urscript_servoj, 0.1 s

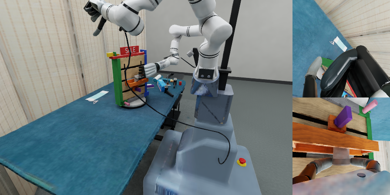R joints 72 -84 -7 -91 -84 64 -91, 429 10 207, 87 11 -49, -13 99 -1, 34, tips -3 93 125, -15 121 151, -15 87 76, -34 79 72, -51 80 66. L joints -58 -27 9 -93 82 78 0, 500 292 507, 64 -28 -72, 47 -60 65, 84, tips 5 73 141, 18 147 151, 21 87 84, 37 78 73, 54 80 67. Camera 1 906 486, 34 -85 -40, -93 -37 -1
servoj([1.2590, -1.4598, -0.1277, -1.5809, -1.4661, 1.1178, -1.5808]) # right
rq_move(173) # right
set_thumb([-0.003, 0.093, 0.125]) # right
set_index([-0.015, 0.121, 0.151]) # right
set_middle([-0.015, 0.087, 0.076]) # right
set_ring([-0.034, 0.079, 0.072]) # right
set_little([-0.051, 0.080, 0.066]) # right
servoj([-1.0115, -0.4640, 0.1654, -1.6166, 1.4390, 1.3696, 0.0022]) # left
rq_move(49) # left
set_thumb([0.005, 0.073, 0.141]) # left
set_index([0.018, 0.147, 0.151]) # left
set_middle([0.021, 0.087, 0.084]) # left
set_ring([0.037, 0.078, 0.073]) # left
set_little([0.054, 0.080, 0.067]) # left

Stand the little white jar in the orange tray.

servoj([1.2512, -1.4808, -0.1315, -1.5569, -1.4721, 1.1223, -1.5771]) # right
rq_move(255) # right
rq_move(38) # left
set_thumb([0.005, 0.074, 0.141]) # left
set_ring([0.037, 0.078, 0.072]) # left
